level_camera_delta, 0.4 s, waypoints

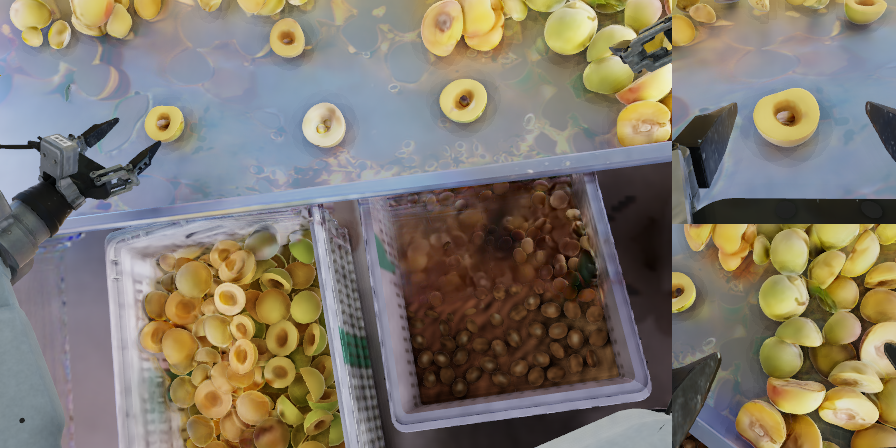R 130 707 373, -35 82 45, 79 0 62, 101. L -536 787 347, 44 49 75, 86 0 -51, 83. Camera 1249, -28 93 23, 96 29 0

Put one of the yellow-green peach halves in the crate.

L496506515499502501499
